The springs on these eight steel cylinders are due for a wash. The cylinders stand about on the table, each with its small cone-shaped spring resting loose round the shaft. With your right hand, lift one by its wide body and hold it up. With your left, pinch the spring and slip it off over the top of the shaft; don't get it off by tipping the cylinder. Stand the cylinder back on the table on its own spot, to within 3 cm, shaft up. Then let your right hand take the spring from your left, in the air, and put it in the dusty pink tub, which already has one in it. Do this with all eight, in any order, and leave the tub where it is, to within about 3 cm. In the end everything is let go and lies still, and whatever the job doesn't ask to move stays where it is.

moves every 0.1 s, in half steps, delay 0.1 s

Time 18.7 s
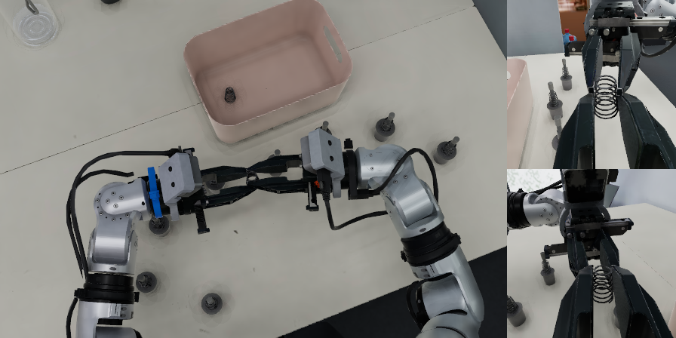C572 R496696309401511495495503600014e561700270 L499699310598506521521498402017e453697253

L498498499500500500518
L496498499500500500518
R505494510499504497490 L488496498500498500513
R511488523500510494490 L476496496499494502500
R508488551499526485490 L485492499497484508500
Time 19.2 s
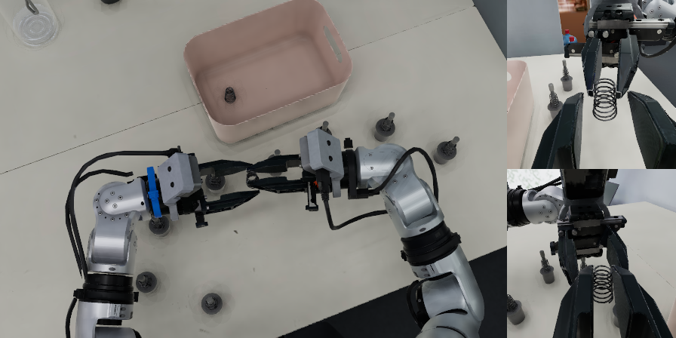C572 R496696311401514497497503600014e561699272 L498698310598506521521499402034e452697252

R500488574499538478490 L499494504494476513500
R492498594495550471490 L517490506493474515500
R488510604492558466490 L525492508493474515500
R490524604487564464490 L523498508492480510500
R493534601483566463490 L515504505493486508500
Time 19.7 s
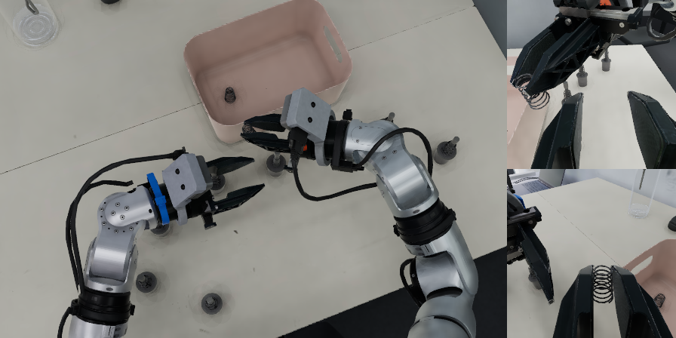C572 R493694330411533530533501595014e555693279 L501694311592515537538500407034e450698249

R499546590477566463490 L508508503494492504500
R504554582475566462490 L500510500495496503500
R512566565472566465490 L498510499
R516570554471566467490 L496510499
R520568542473560472490 L496510499
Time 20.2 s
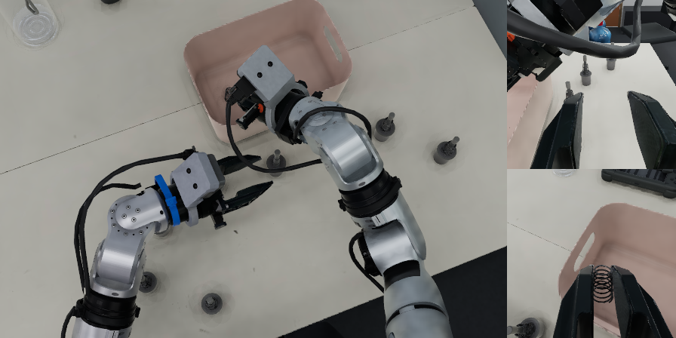C572 R491702345440558556569502572014e540688286 L502694312590517540540499409034e451698249

R520562536476554477490 L496510499
R518556527480540483490 L496508501
R512548521485530487490 L497506501
R509530518494518492490 L497504501
R501518511497510495490
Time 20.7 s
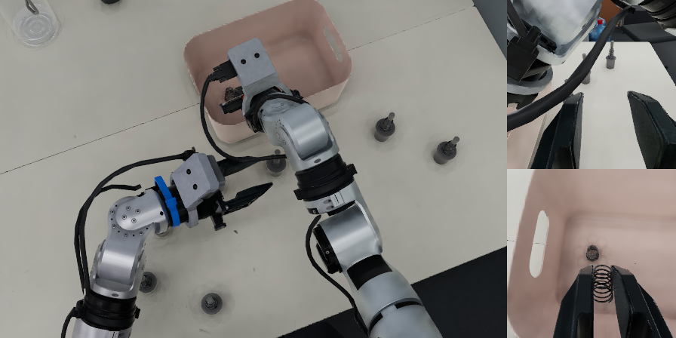C572 R494716351470575559590501544014e527684287 L502695311590517540541498409034e451699249

R499506510
R494498506
R494492504504498499535
R494488504504498499535
R501476504508496501526
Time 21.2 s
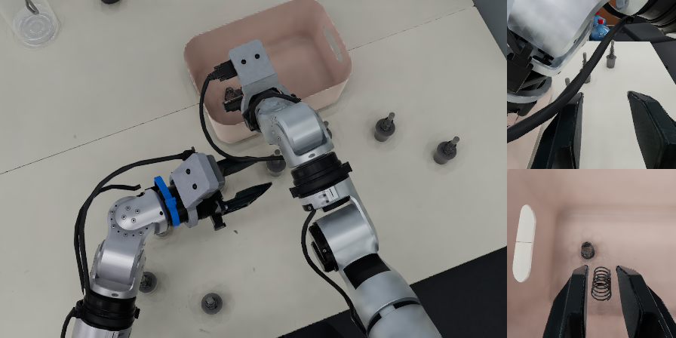C572 R494718351472576559591501542041e527684287 L502695311590517540541498409034e451699249

R509470503510494501507
R529450501517488506500
R545438498522484510500
R558424479527478513500
R563420462530476517500
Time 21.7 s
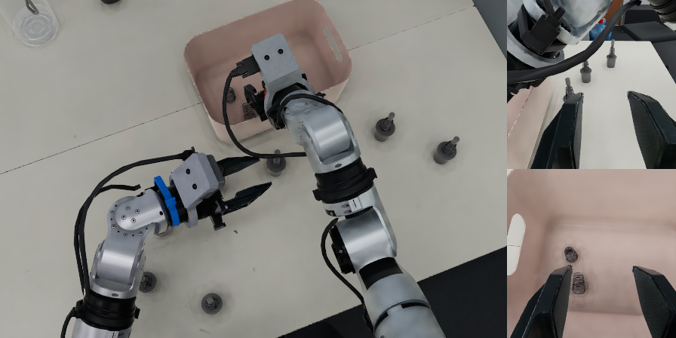C572 R504709352465567565588500547047e537689285 L502695311590518540541498409034e451699249

R566438442528478516500
R565456431524480516500
R564492429518484515500
R567520432517488512500
R555546444514492509500
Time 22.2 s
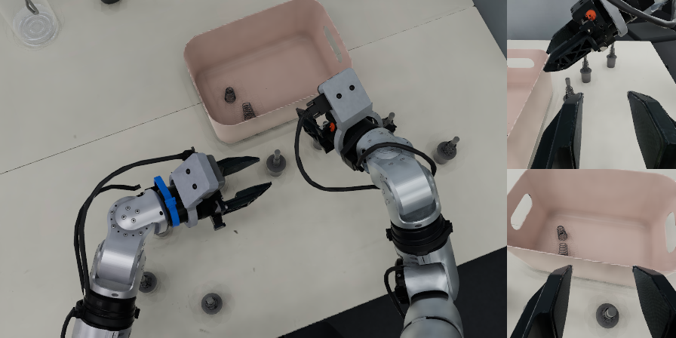C572 R521708337451554569582501557047e556699273 L502695312590518540541498409034e451699249

R546554458513494506500
R532554475511496506500e539514429
R526554486508498503500e527508446
R512546496
R506538500
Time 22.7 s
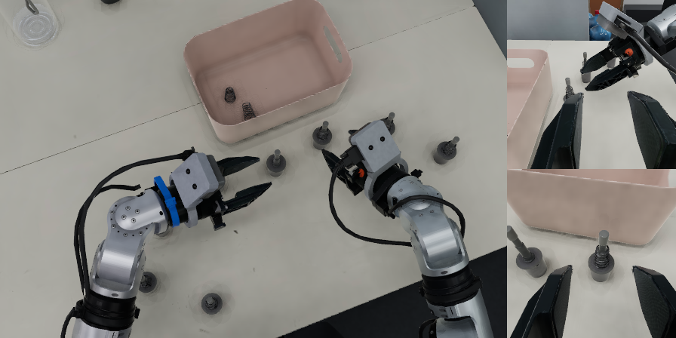C572 R528720331447548570580501560047e565704258 L502695312590518540541498409034e451699249

R506524502
R507516498
R507508498
R507506498
R508508496
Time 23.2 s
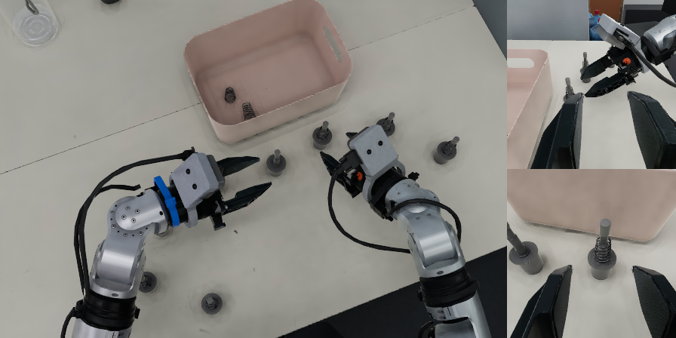C572 R528723331447548570580501560047e565705256 L502695312590518540541498409034e451699249

R508506496
R505504497
hold
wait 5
R496510507
R491522514
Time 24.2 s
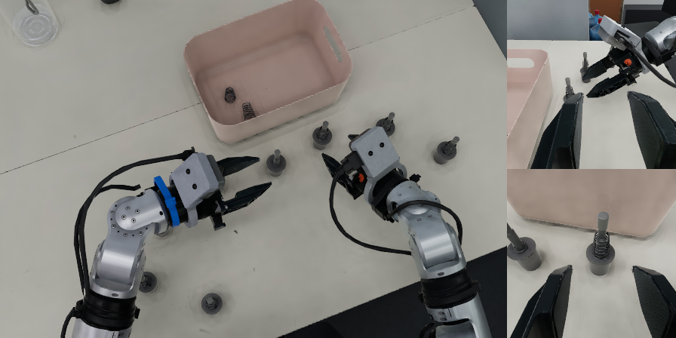C572 R529724331447548570580501560047e564705257 L502695312590518540541498409034e451699249

R481538525
R475546530502498501500
R478544528
R482538521
R484526516
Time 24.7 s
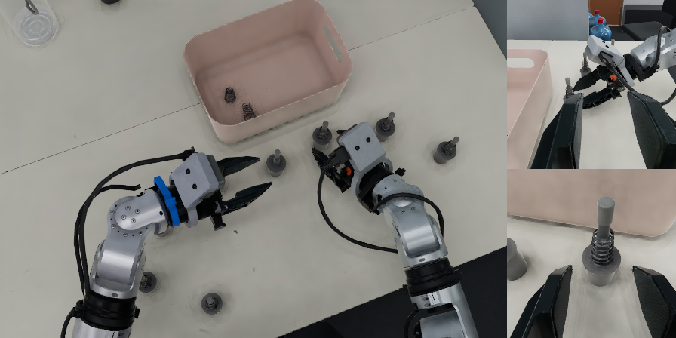C572 R525732337447548570580501559047e560706259 L502695312590518540541498409034e451699249

R485520512
R489514509
R492508506
R492504504500498500464
R491500503500498500464
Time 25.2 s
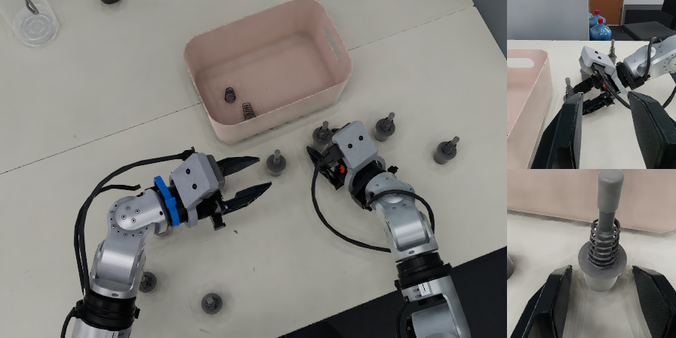C572 R524735338448548570581501559035e558706261 L502695312590518540541498409034e451699249

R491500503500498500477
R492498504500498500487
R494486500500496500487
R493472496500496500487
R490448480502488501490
